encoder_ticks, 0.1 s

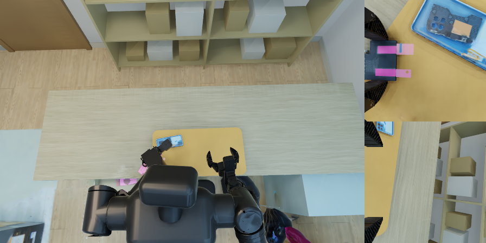R joints 58 -15 -3 -144 -9 23 -2, 277 -230 219, 83 11 -55, 15 -99 3, 105. L joints 3 7 -38 -96 -70 76 -69, 252 132 11, 0 0 -100, -79 -62 0, 65. Camera 46 -44 1406, 31 1 -95, -2 -100 -1
2712,1882,2010,412,1946,2310,2027,105,2084,2128,1614,959,1253,2910,1261,65

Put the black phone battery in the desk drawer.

2712,1882,2010,412,1946,2310,2027,105,2075,2145,1590,939,1217,2940,1204,24
